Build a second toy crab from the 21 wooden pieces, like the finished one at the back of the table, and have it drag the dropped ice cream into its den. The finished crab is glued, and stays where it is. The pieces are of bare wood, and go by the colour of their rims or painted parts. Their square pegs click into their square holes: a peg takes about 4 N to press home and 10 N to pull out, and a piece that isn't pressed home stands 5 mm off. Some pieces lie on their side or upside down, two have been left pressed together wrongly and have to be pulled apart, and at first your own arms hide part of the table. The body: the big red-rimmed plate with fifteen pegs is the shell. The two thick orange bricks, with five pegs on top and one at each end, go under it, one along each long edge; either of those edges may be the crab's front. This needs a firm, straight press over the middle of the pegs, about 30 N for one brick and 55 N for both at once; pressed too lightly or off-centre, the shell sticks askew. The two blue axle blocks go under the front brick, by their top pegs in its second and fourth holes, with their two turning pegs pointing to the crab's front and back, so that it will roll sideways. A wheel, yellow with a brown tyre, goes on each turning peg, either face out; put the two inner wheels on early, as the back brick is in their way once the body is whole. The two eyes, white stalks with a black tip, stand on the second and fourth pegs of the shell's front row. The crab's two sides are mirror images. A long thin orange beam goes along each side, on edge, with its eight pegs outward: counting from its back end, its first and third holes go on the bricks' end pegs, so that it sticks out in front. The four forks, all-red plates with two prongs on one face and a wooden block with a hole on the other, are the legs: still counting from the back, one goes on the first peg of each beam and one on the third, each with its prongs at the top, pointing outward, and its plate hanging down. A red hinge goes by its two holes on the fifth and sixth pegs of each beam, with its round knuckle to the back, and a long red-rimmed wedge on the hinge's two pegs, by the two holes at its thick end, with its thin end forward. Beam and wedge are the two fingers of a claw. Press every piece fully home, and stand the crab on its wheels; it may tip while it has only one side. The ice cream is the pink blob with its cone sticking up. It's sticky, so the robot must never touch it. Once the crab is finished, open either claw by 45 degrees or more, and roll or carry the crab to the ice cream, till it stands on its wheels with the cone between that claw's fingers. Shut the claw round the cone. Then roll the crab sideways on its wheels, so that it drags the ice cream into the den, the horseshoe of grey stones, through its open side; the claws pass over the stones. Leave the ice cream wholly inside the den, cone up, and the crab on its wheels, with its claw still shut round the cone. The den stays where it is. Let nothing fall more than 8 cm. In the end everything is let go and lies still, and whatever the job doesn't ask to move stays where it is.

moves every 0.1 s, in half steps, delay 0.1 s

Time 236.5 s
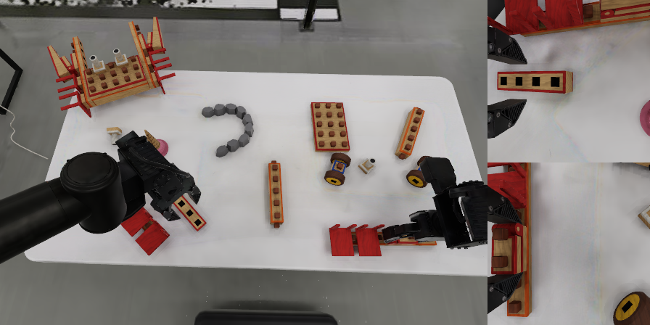C567 R595682278496600498600504499064e642579226 L464677296508599493573499568049e405579242

R501510488
R500504496
R500498502500500500490
R500498502500500500515
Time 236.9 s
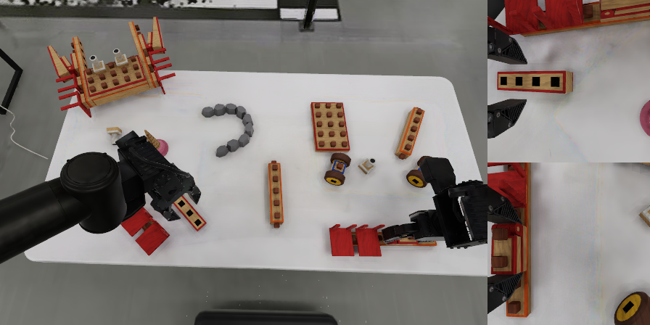C567 R595682278496600497600504499064e642579226 L464677296508599493573499568049e405579242

R500498502500500500515
R500498502500500500513
R498498502500500500506
hold
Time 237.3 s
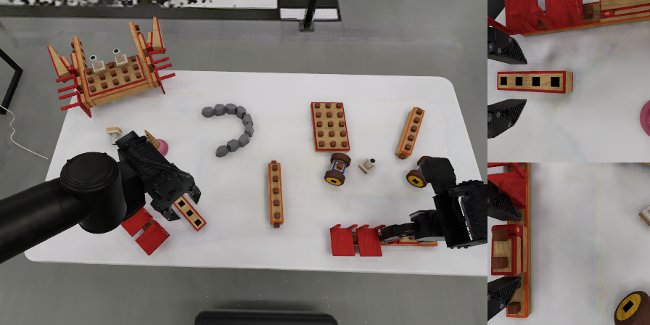C567 R595682278496600497600504499076e642579226 L464677296508599493573499568049e405579242

hold
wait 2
R502466500
R502432502
R503448508
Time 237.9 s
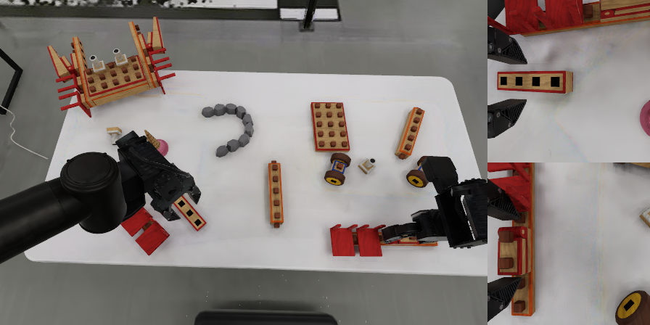C567 R595677277496600496600504499077e642578226 L464677296508599493573499568049e405579242

R501482508
hold
hold
L500486500495500495500
L498472502489500491500
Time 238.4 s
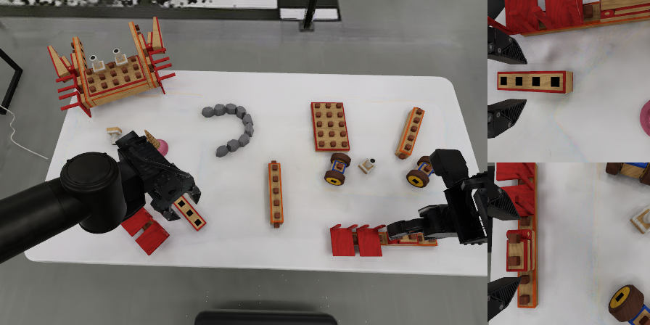C567 R595673278496600497600504499077e643576225 L464677295509599492573500568049e405579242

L490478513484500484500
L490494517477500477500
L490504513484498486500
L490510513495498495500
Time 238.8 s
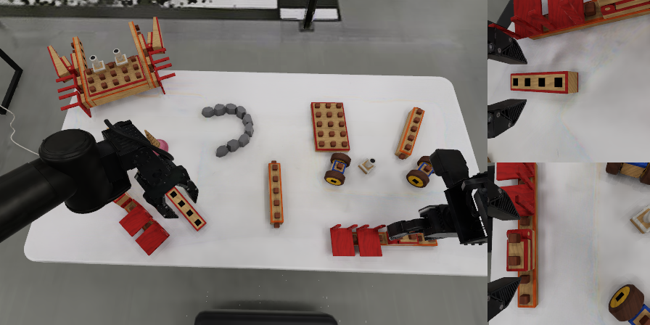C567 R595673278496600497600504499077e643576225 L463674296521595479574499568049e407579244

L500512502495500495500e512526501
L500516502493500495500e514532502
L500514500495500495500
L500508500
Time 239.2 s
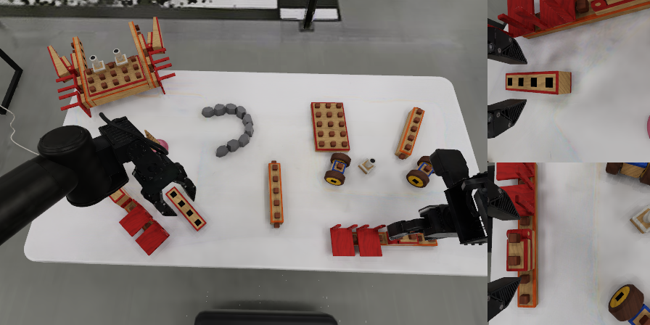C567 R595673278496600497600504499077e643576225 L462676297524594475573500568049e409583245

hold
L504500500
L504500500
hold
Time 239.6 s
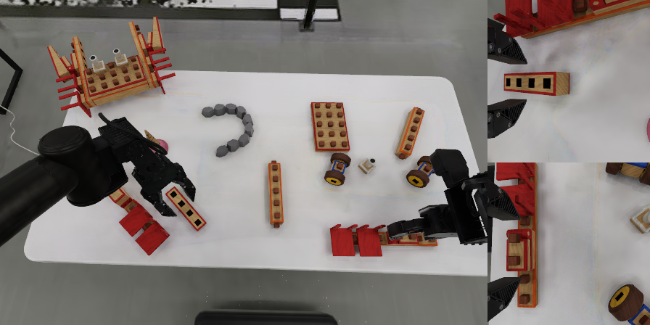C567 R595673278496600497600504499077e643576225 L462677297525593474573500568049e410584245

hold
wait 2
L504512499
L507520495
L505524491
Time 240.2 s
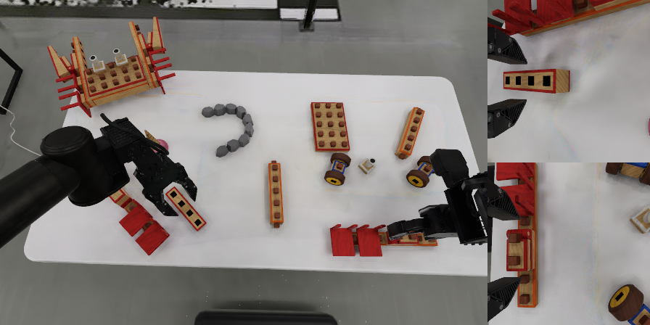C567 R595673278496600497600504499077e643576225 L463678297525593474573499568049e410584245

L501522492
L503518492e505522493
L503514494e505524491
L505514495
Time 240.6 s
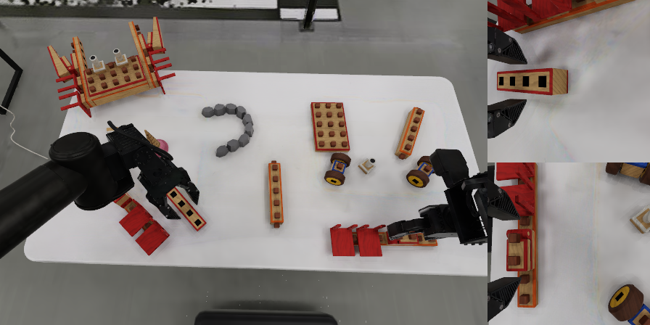C567 R595673278496600497600504499077e643576225 L464682296524593474574500568049e411587245

L502514496
L502512496
L502506496498500500460
L499502496498500500460
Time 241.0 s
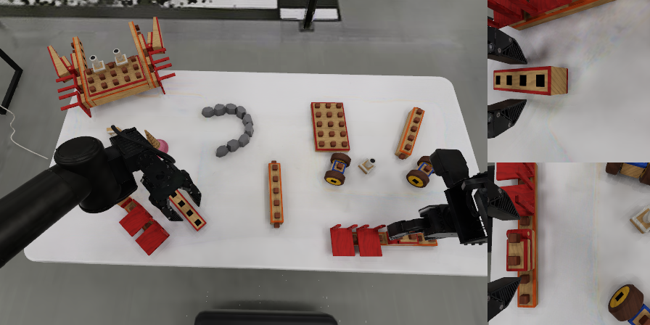C567 R595673278496600497600504499077e643576225 L465684295525593474573499568045e412589244

L498502498500500500460
L498502498500500500470
L498502498500500500470
L498502498500500500470
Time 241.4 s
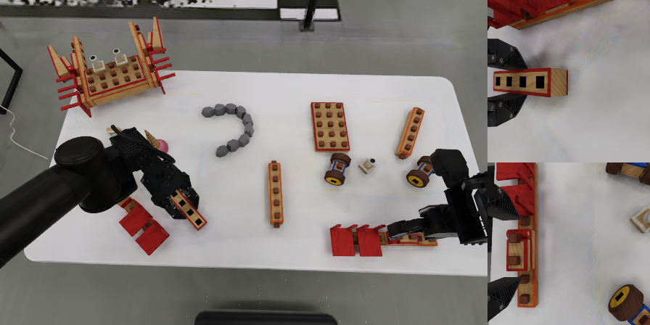C567 R595673278496600497600504499077e643576225 L465684295525593474573499568031e412589244

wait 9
R496466501500496502500 L504482497502504498490
R492430503500494504500 L510462497507506495490
R478436515502484514500 L530460506518514486490
R465462520501472524500 L545464514527520479490
R461478521499470524495 L547470508529522479490
